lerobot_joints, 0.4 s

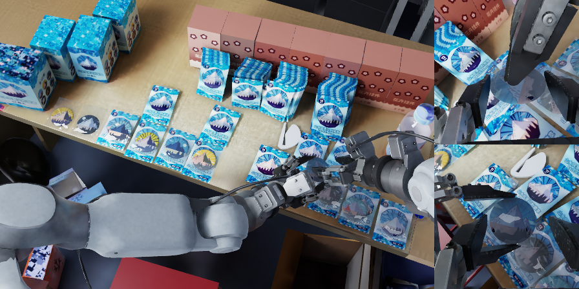R joints 46 54 -97 78 109 -28 -16, 655 -51 108, 36 54 -76, 70 -70 -17, 64. L joints -23 -55 82 -96 -73 6 -25, 653 -36 82, 75 -50 -42, -65 -68 -34, 54. Camera 106 34 1087, 47 14 -87, 28 -96 0
{"right_j1.pos": 46.2, "right_j2.pos": 54.5, "right_j3.pos": -96.7, "right_j4.pos": 78.0, "right_j5.pos": 108.7, "right_j6.pos": -27.9, "right_j7.pos": -15.8, "right_grip.pos": 64, "left_j1.pos": -23.3, "left_j2.pos": -55.1, "left_j3.pos": 81.9, "left_j4.pos": -96.0, "left_j5.pos": -73.4, "left_j6.pos": 5.7, "left_j7.pos": -25.1, "left_grip.pos": 54}

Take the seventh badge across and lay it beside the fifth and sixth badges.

{"right_j1.pos": 48.6, "right_j2.pos": 56.6, "right_j3.pos": -99.8, "right_j4.pos": 80.1, "right_j5.pos": 117.2, "right_j6.pos": -26.9, "right_j7.pos": -7.4, "right_grip.pos": 71, "left_j1.pos": -22.0, "left_j2.pos": -45.1, "left_j3.pos": 82.5, "left_j4.pos": -105.0, "left_j5.pos": -73.8, "left_j6.pos": 3.1, "left_j7.pos": -32.5, "left_grip.pos": 40}
